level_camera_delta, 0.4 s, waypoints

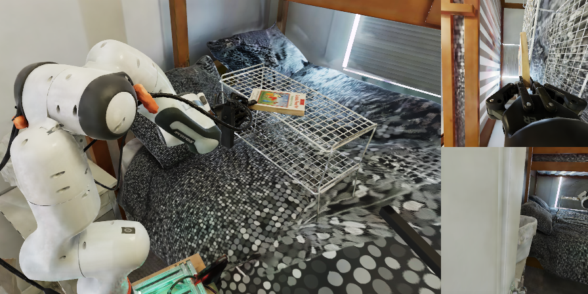R 111 560 955, 84 1 54, 0 100 -2, 20. Camera 923, 0 61 79, 100 0 0

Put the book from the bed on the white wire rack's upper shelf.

R507500512502501498480
